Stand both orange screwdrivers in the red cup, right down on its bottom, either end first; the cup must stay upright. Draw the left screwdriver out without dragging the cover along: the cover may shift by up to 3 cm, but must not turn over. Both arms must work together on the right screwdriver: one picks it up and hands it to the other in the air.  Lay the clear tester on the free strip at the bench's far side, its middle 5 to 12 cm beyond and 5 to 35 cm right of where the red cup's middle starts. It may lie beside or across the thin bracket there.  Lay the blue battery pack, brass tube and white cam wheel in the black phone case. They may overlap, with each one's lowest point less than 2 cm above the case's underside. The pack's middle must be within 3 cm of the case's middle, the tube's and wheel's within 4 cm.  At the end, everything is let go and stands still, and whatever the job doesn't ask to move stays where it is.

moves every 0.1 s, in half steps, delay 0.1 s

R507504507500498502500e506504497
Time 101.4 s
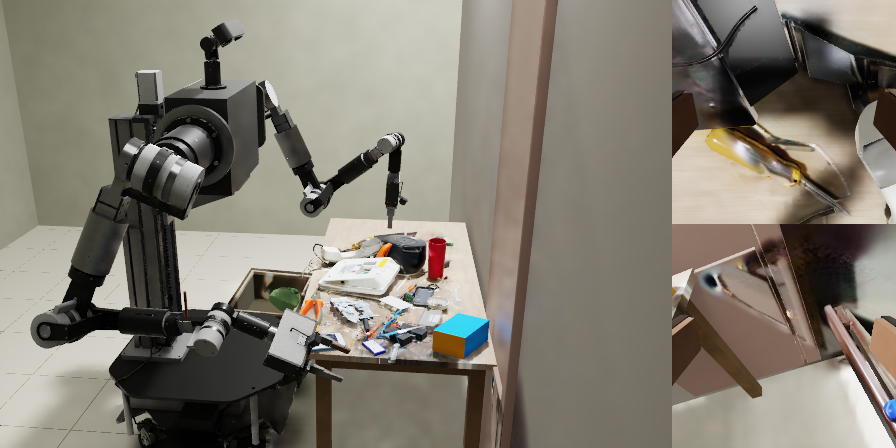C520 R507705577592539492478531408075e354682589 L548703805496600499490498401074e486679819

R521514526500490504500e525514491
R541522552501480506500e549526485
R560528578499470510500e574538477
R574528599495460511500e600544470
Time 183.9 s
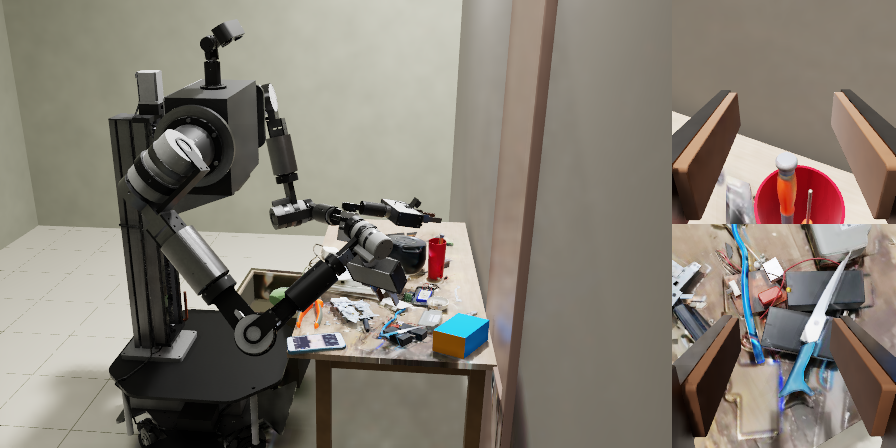C520 R536699645531584544581500442039e458680567 L581677750592524532533500406039e473687795

done
